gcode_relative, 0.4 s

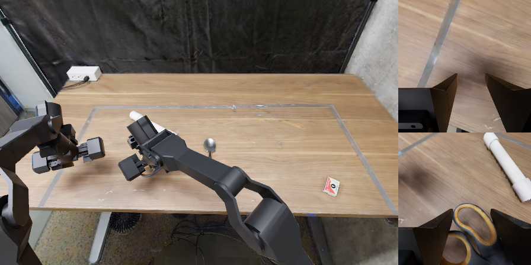R 450 202 56, 51 41 -75, 63 -78 0, 54. L 427 416 58, 31 12 -94, 34 -94 0, 43. Camera 23 19 632, 68 2 -73, 2 -100 -2

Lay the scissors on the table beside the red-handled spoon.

T1 G91 G1 X-7.3 Y6.7 Z-0.9 A0.0 B0.1 C0.8 S43.2
T2 G91 G1 X0.0 Y0.0 Z0.0 A0.0 B0.0 C0.0 S44.1
